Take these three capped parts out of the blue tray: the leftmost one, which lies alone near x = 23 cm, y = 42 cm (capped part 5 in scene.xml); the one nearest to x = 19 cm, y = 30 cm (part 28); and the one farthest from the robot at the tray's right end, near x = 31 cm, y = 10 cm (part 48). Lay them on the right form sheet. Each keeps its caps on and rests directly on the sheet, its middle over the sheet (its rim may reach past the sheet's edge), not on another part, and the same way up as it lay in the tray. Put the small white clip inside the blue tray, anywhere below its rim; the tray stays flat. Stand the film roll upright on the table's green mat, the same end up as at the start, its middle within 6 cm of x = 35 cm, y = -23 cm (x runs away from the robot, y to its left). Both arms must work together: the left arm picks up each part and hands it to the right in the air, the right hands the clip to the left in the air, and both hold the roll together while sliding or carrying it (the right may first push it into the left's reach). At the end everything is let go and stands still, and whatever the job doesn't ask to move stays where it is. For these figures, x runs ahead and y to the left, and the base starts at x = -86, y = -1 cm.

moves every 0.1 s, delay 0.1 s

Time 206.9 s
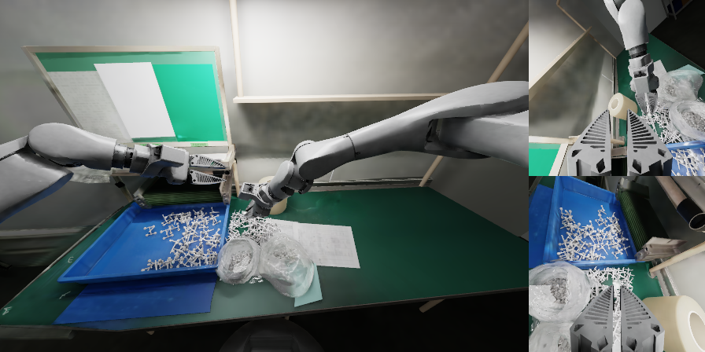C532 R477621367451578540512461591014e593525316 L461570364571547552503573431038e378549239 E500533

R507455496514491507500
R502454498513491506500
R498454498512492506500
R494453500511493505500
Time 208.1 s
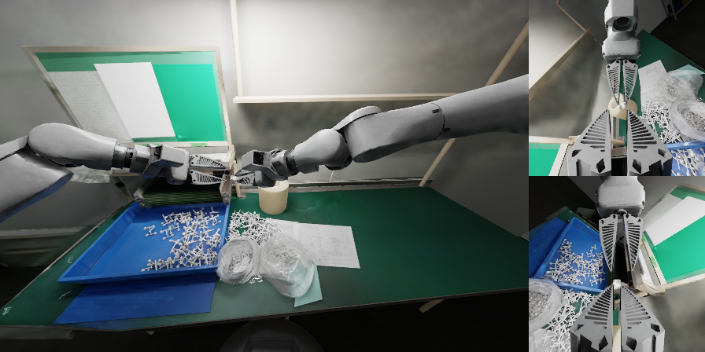C532 R470574365428550548501431573014e611515303 L461570364571547552503573431038e378549239 E500533

R497491502
R499495502
R498496502
R498496502
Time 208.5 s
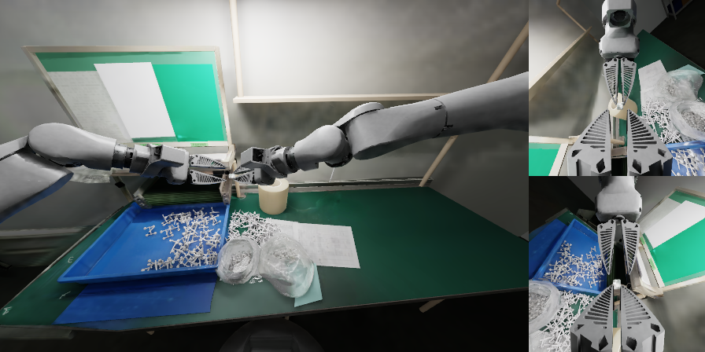C532 R469572365427550548500431572014e611514303 L461570364571547552503573431038e378549239 E500533

R498496502
R499497501
hold
hold
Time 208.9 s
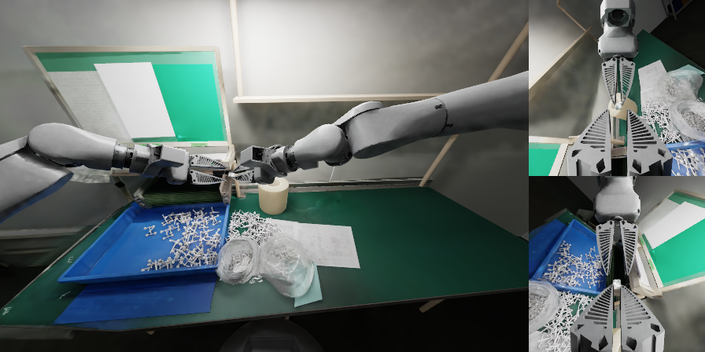C532 R469571366427549548500430572014e611514303 L461570364571547552503573431038e378549239 E500533

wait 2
L503502502
L505504504
L505503504
L504502504
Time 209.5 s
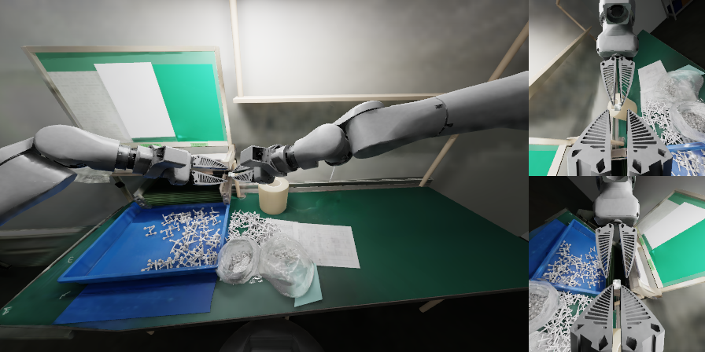C532 R469571366427549548500430572014e611514303 L463571364571547552503572431038e378549240 E500533

L504502504
L503502503
L503502503
L503503503
